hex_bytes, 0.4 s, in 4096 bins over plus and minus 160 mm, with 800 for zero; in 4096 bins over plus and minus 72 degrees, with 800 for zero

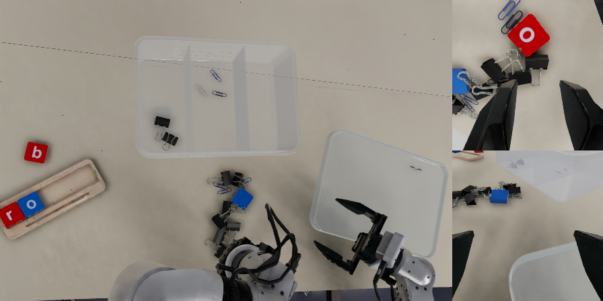R 355 645 -51, -84 20 51, 52 -1 85, 82. L 169 645 -102, 0 100 0, -60 0 -80, 35. Camera 700, 25 96 11, 97 -25 0

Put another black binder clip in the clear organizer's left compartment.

8008008008008008000008017FE9267FD80380196C
